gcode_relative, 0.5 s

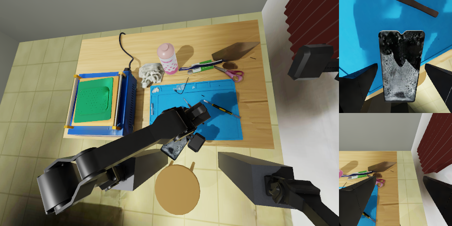R 354 -312 280, 77 -2 -63, -2 -100 1, 86. L 185 29 29, 0 -1 -100, -55 -83 0, 86. Camera 145 -25 601, 21 18 -96, 4 -98 -18

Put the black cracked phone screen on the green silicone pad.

T1 G91 G1 X0.0 Y0.0 Z0.0 A0.0 B0.0 C0.0 S86.0
T2 G91 G1 X0.2 Y-0.2 Z-12.0
